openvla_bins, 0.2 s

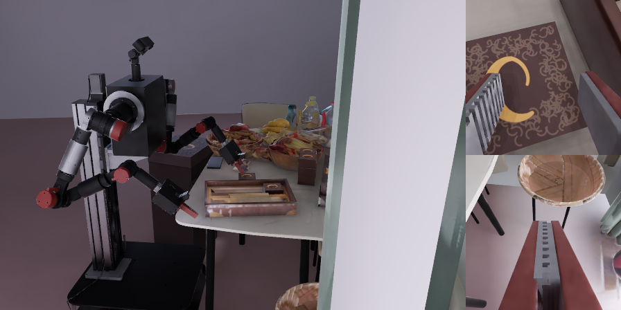R -144 220 1568, 79 60 13, -8 31 -95, 0. L 54 78 2090, 56 82 9, -26 27 -93, 42. Camera 870, 0 -94 -34

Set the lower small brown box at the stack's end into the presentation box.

128 128 128 128 128 128 0 134 124 126 124 133 145 153
